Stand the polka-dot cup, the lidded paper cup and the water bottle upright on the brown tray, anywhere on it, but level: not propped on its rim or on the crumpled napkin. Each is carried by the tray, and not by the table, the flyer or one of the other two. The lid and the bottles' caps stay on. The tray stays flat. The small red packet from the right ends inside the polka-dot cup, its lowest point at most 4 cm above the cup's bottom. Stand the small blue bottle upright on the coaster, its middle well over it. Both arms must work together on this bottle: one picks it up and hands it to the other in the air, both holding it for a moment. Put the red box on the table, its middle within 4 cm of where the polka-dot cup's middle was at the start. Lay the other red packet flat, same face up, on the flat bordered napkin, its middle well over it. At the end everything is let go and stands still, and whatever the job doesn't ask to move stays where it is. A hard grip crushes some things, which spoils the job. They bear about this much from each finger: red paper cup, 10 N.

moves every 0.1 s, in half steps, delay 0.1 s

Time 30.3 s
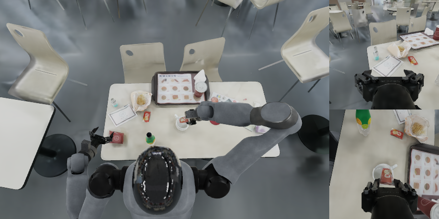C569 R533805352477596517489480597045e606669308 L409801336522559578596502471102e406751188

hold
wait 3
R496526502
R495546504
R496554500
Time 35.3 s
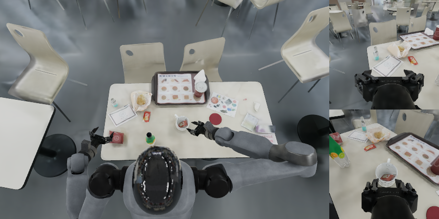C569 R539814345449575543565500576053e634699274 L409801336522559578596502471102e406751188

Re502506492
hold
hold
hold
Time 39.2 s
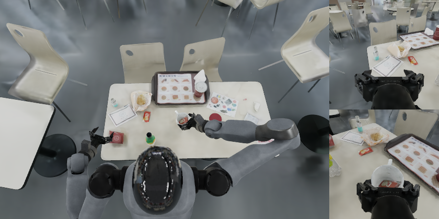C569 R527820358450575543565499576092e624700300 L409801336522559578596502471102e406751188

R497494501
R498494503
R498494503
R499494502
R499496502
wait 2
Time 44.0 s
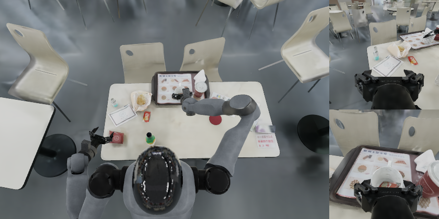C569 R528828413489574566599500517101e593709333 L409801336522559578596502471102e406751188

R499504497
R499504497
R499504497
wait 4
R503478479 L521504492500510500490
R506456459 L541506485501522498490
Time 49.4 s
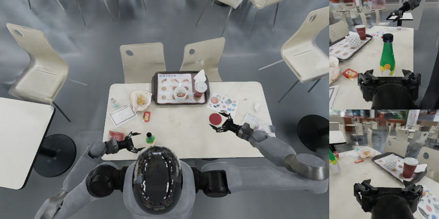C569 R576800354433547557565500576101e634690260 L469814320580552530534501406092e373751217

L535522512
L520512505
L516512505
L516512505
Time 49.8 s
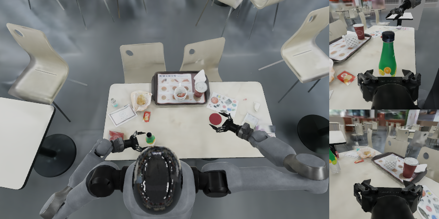C569 R576800354433547557565500576101e634690260 L475818322580552529534501406092e374756222

L516512505
L513510505
L511508504
L510508503
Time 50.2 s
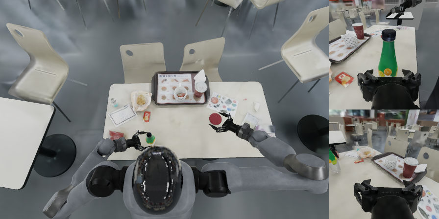C569 R576800354433547557565500576101e634690260 L478820323580552529534501406092e376760223

L510508503
L510508503
L508506502
L504504500
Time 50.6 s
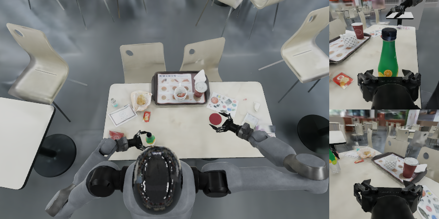C569 R576800354433547557565500576101e634690260 L480822324580552529534501406092e377761224

hold
hold
hold
L500500500500500500460
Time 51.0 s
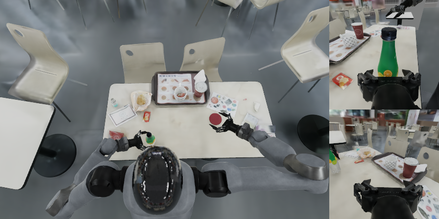C569 R576800354433547557565500576101e634690260 L480822324580552529534501406092e377762225

L500500500500500500460
L500500500500500500460
L500500500500500500460
L500500500500500500460
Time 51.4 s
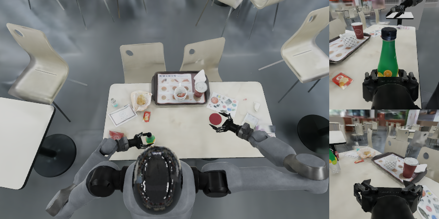C569 R576800354433547557565500576101e634690260 L480822324580552529534501406063e377762225

L500500500500500500460
L500500500500500500460
L499480502
L499460502
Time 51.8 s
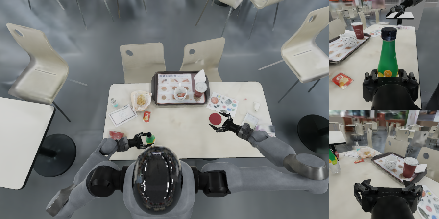C569 R576800354433547557565500576101e634690260 L480822324580552529534501406063e377762225

L506438513
L513426522
L510448518
L508474507
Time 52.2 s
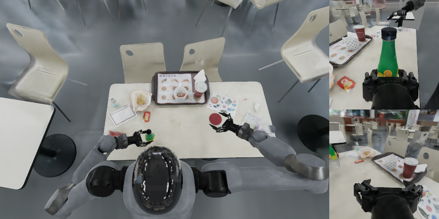C569 R576800354433547557565500576101e634690260 L480814326580553529534500406063e376761226

L504492498
L505492499
L505492499
L503492499
L503494499
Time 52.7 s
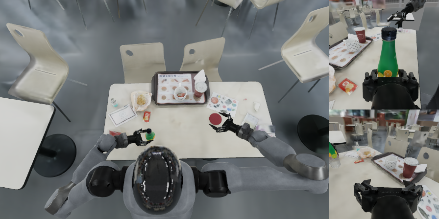C569 R576800354433547557565500576101e634690260 L481812327580552529534501406063e375762227

hold
hold
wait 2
L506496529
L512492558
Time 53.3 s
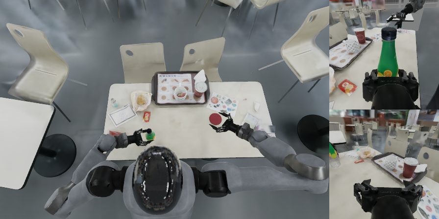C569 R576800354433547557565500576101e634690260 L481811328580552529533501406063e375762228

L510496557
L510500553
L515502560
L514498574
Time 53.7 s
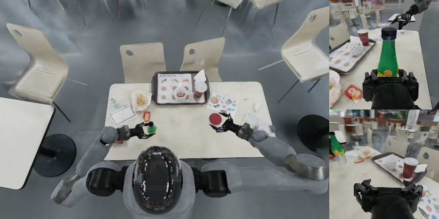C569 R576800354433547557565500576101e634690260 L484809339580552529533501406063e377769239

L509502552e505516559
L509504552e505512559
L512504561
L514500574
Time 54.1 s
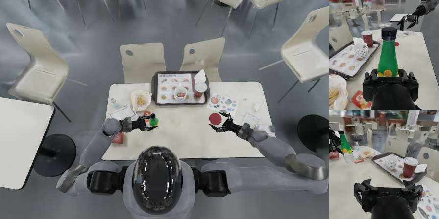C569 R576800354433547557565500576101e634690260 L487808351580552529533501406063e379774252

L509504552
L509506552
L511506563
L515502576e520508575
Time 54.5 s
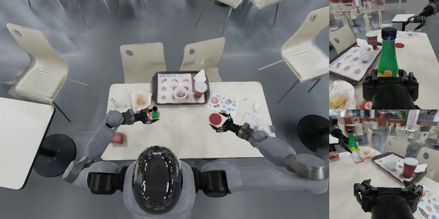C569 R576800354433547557565500576101e634690260 L489808363580552529533501406063e383777263

L508506553e511500556
L509506552
L513506564
L515504576
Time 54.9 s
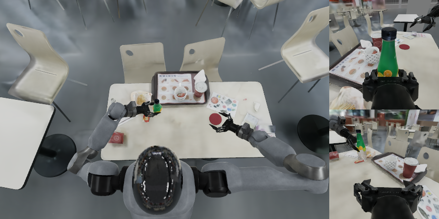C569 R576800354433547557565500576101e634690260 L492808373580552529533501406063e386778273

L508506553
L509508552
L511508563
L515504576
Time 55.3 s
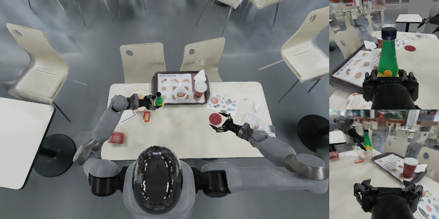C569 R576800354433547557565500576101e634690260 L495808386580552529533501406063e392779285

L508506553
L509510552e520486549
L511514563e526484558
L515510576
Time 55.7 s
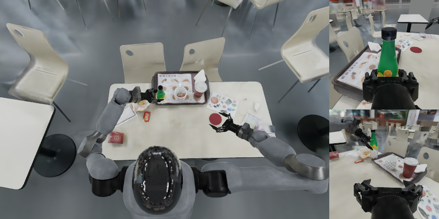C569 R576800354433547557565500576101e634690260 L497809398580552529533501406063e397777296

L508512553
L506522548
L507530551
L510528550
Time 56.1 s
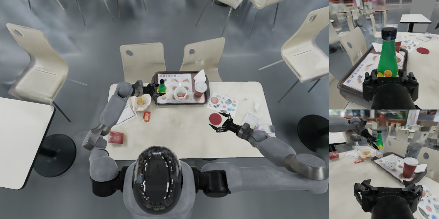C569 R576800354433547557565500576101e634690260 L500811410581552529533502406063e403775305

L506524541
L503520530
L501520517
L499524506
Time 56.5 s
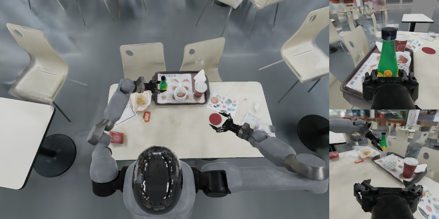C569 R576800354433547557565500576101e634690260 L501815417580552529533501406063e409773311

L500524500
L502518501
L502516501
L502516501
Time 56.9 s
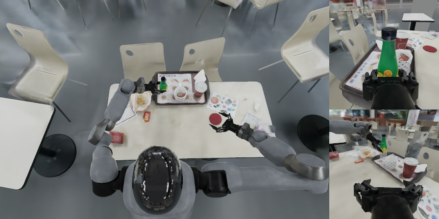C569 R576800354433547557565500576101e634690260 L501818417580552529533501406063e410773311

L500516500
L500518500
L500512500
L502506501
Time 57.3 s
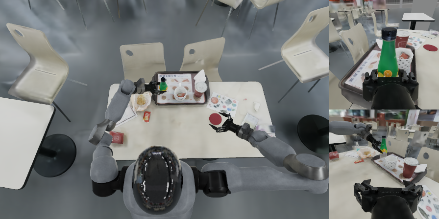C569 R576800354433547557565500576101e634690260 L501820417580552529533501406063e410774311

hold
hold
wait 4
L500500500499500502523
L500500500499500502523
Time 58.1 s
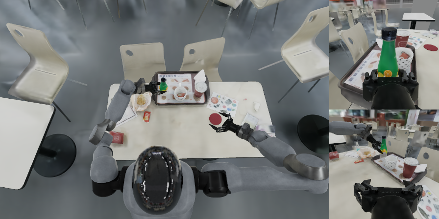C569 R576800354433547557565500576101e634690260 L501821418580552529534501406063e411774311

L500500500500500500520
L498508496498500499507
L498508496
L497506498
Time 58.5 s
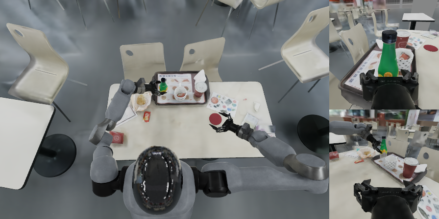C569 R576800354433547557565500576101e634690260 L502820418580552529533501406084e411774311

L498504499
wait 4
L473482491
L447464480
L432464473
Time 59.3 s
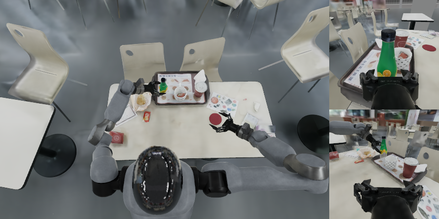C569 R576800354433547557565500576101e634690260 L498819416580552528533500406084e408774309

L442472465
L446482458
L464486474
L466490471
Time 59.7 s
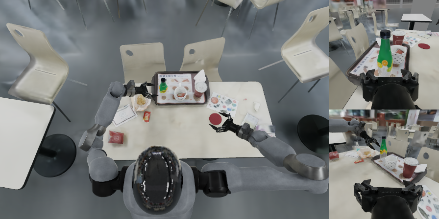C569 R576800354433547557565500576101e634690260 L486815410580552529534500406084e397773302

L457492458
L440498452
L465494470
L468496467
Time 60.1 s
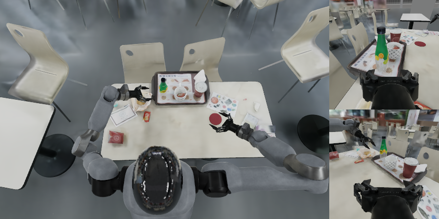C569 R576800354433547557565500576101e634690260 L477814402580552529534500406084e390773294

L457494458
L443500452
L467496469
L468498467501506503500
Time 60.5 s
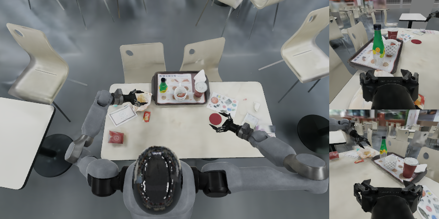C569 R576800354433547557565500576101e634690260 L468814395580552529534500406084e383771286

L457498455500508504500
L440502452499506506500
L466500468501506503500e482492475
L468500467501506503500e486492477
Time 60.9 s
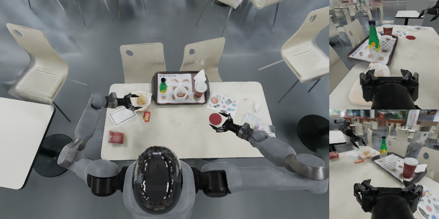C569 R576800354433547557565500576101e634690260 L460815387580554525530500405084e377768281

L460500458500508504500
L445502451499510506500
L465498470501506503500
L466502468499506502500
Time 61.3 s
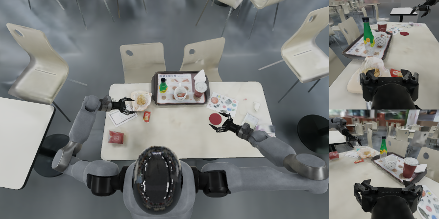C569 R576800354433547557565500576101e634690260 L451815378580557520524501403084e372764275

L459502455500510504500
L443504452499510506500
L466500468500506504500
L466504468500504504500e473460484
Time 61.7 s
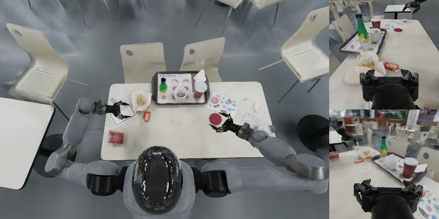C569 R576800354433547557565500576101e634690260 L442816370579559515519501402084e367758271

L458502457500508504500e466450479
L445508448499510506500
L468506464498508503500
L464504467500506504500
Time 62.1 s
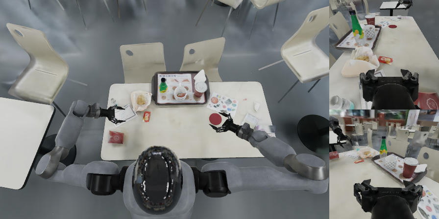C569 R576800354433547557565500576101e634690260 L435817363578561511514501401084e362751267

L455504459500508504500e474448482
L445506448499510506500e472438481
L465508465500506504500
L465508465500506504500
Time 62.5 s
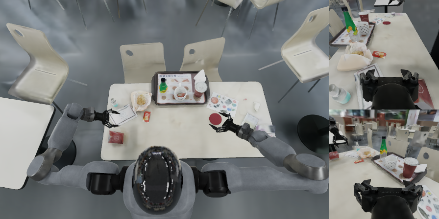C569 R576800354433547557565500576101e634690260 L427818355577563507508501400084e358743264

L456504457500508504500
L445504451499508506500
L463504469500504504500
L463504469500506504500e487448499
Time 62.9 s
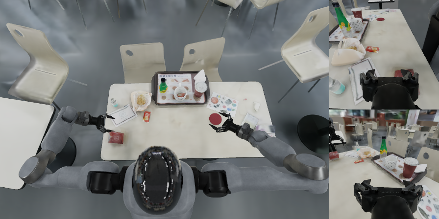C569 R576800354433547557565500576101e634690260 L417819345575566502503501400084e355733261

L457504458500508504500e487436502
L451510454499508506500
L463508464500506504500
L470504475501504503500
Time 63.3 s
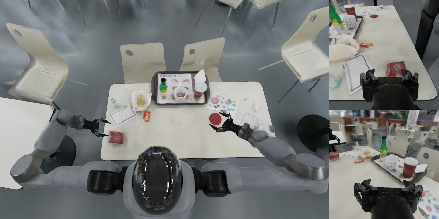C569 R576800354433547557565500576101e634690260 L410820338573568498497501400084e353723261

L474504477499504502500
L477504479499504502500
L481504482
L485502486501502503500
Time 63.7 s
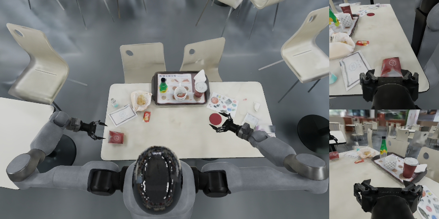C569 R576800354433547557565500576101e634690260 L405821333573569496494501400084e352717261

L488502488
L492500490
L493502489
L491502488499502502500
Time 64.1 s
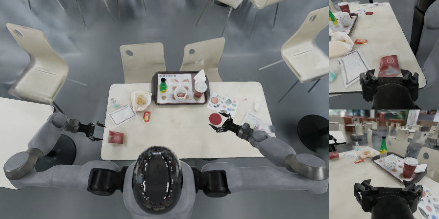C569 R576800354433547557565500576101e634690260 L403821331572570496493501400084e352712263

L490502489
L494500494
L499502497
L500500500
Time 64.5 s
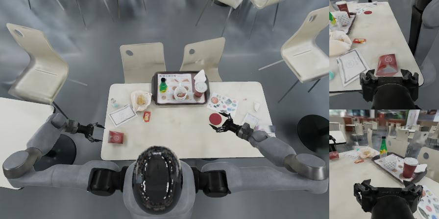C569 R576800354433547557565500576101e634690260 L401821330571570495492501400084e352710263

hold
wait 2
L520522498500500500517
L539544493500498500517
L542532492499498497512
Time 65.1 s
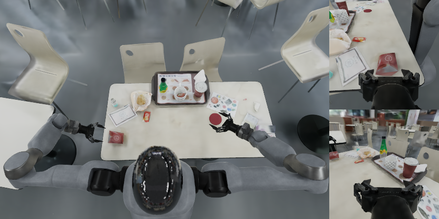C569 R576800354433547557565500576101e634690260 L403825330571571495493501400093e352713262

L538530495
L540538499
L550540495
L539530498
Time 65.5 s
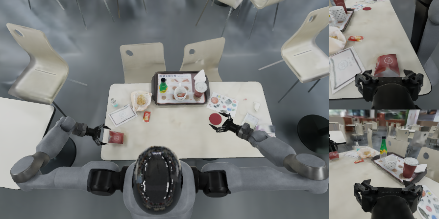C569 R576800354433547557565500576101e634690260 L411832328571570495493500400100e353723260

L522516499
L517514499
L518516501
L522516499
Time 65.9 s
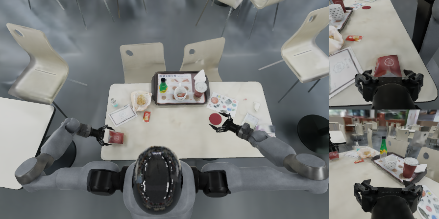C569 R576800354433547557565500576101e634690260 L415836328571570496493500400100e354729258

L517512499
L513510498
L513510498
L512510500
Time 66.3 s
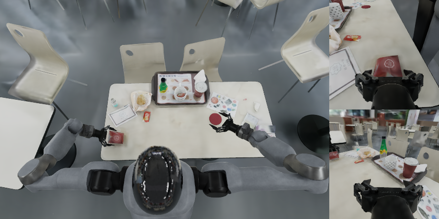C569 R576800354433547557565500576101e634690260 L418839328571570496493500400100e355733258

L513510498
L512508500
L508506498
L505502499
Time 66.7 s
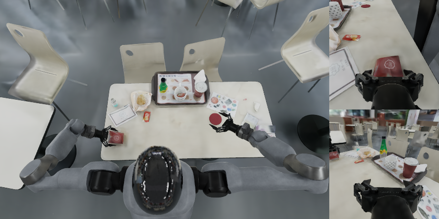C569 R576800354433547557565500576101e634690260 L420841328571570496493500400100e355735258

hold
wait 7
L500500500500500500494
L500500500500500500494
L500500500500500500488
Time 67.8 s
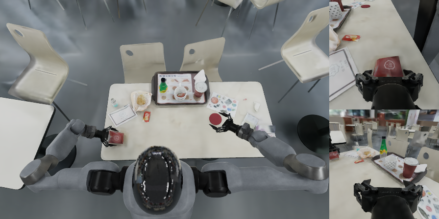C569 R576800354433547557565500576101e634690260 L420841328571570496493501400098e355735258

L500500500500500500488
L500500500500500500488
L500500500500500500488
L500500500500500500488
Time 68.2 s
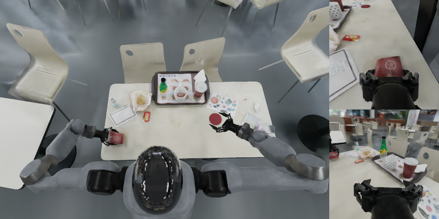C569 R576800354433547557565500576101e634690260 L420841328571570496493501400084e355735258

L500500500500500500488
L500500500500500500488
L500500500500500500488
L500500500500500500494
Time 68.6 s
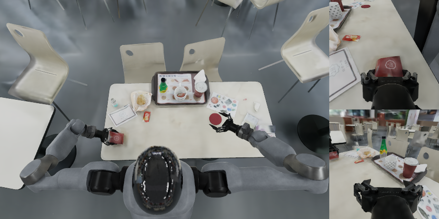C569 R576800354433547557565500576101e634690260 L420841328571570496493501400079e355735258

L500500500500500500494
L500480500500500500494
L502460501500500500504
L511442509
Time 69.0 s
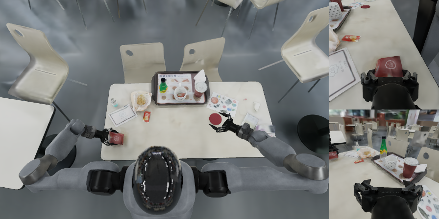C569 R576800354433547557565500576101e634690260 L420839327571570495494500400079e355733258

L523436509
L519460504
L508486502
hold
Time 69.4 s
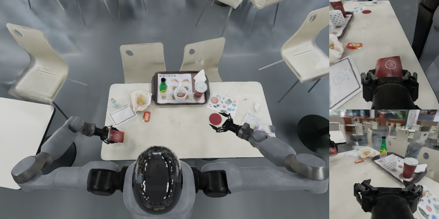C569 R576800354433547557565500576101e634690260 L423830328571570496493501400079e353725259

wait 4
L530498509
L559498514500502500500
L555494510
L554494511
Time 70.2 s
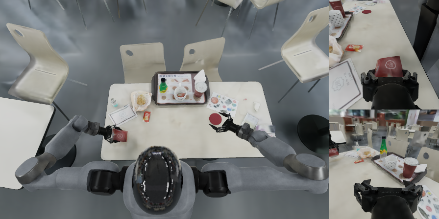C569 R576800354433547557565500576101e634690260 L430830330571570495493500400079e354730259

L561498515502504501500
L578496514
L549496511
L548496510e518546509
